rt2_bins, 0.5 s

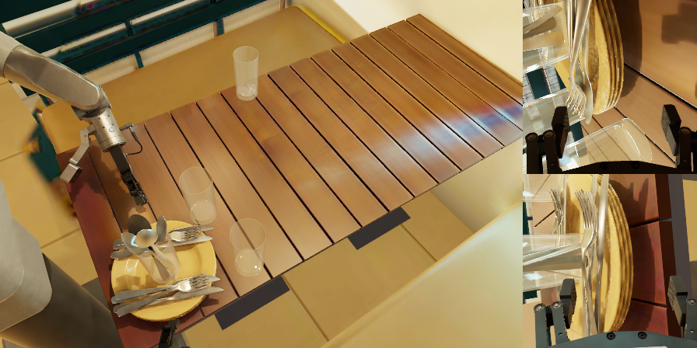R 245 -254 70, 52 73 -45, -6 -50 -87, 69. L 285 84 68, 3 -86 -51, 7 51 -86, 69. Camera 301 -463 847, 28 50 -82, 87 -49 1

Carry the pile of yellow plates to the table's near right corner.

0 128 128 128 128 128 128 0 128 128 128 128 128 128 1
